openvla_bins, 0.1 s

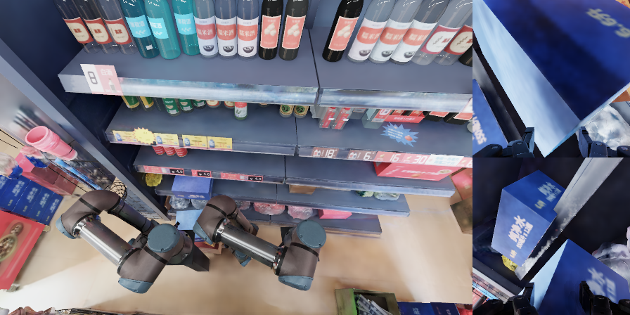R -141 462 1417, -67 -60 44, 45 14 88, 54. L -414 467 1417, 35 -48 81, -56 58 59, 53. Camera 729, -2 -55 -83

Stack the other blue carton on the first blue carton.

128 128 128 128 128 128 157 128 128 128 128 128 128 157
